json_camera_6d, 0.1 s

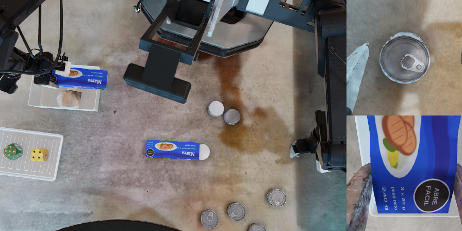R -412 -140 1022, 24 18 95, -5 98 -17, 68. L 486 137 1061, 4 50 86, -99 15 -4, 91. Camera 1144, 0 -17 -99
{"right": {"position": [-0.412, -0.140, 1.022], "rotation": [0.969, 0.011, -0.247, -0.054, 0.984, -0.170], "gripper": 0.068}, "left": {"position": [0.486, 0.137, 1.061], "rotation": [0.150, 0.851, -0.503, -0.988, 0.152, -0.038], "gripper": 0.091}}

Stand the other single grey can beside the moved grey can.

{"right": {"position": [-0.437, -0.144, 1.031], "rotation": [0.962, 0.018, -0.271, -0.064, 0.985, -0.162], "gripper": 0.028}, "left": {"position": [0.491, 0.129, 1.066], "rotation": [0.173, 0.852, -0.495, -0.983, 0.177, -0.038], "gripper": 0.093}}
